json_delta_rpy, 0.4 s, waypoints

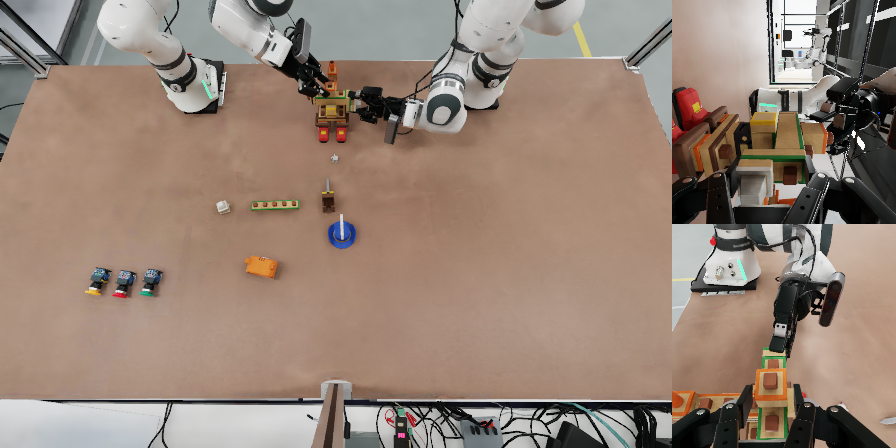R 128 -21 199, 2 71 -71, 100 -3 0, 45. L 132 54 142, -25 -97 -1, 1 -1 100, 63. Camera 826 28 928, -33 -2 -94, 0 100 -2

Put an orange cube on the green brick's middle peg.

{"right": {"position": {"x": -1.9, "y": -33.9, "z": 34.7}, "rotation": {"roll": -0.1, "pitch": 0.1, "yaw": 0.1}}, "left": {"position": {"x": 0.0, "y": -0.1, "z": 0.2}, "rotation": {"roll": -0.1, "pitch": 0.0, "yaw": 0.1}, "grip": 0.26}}
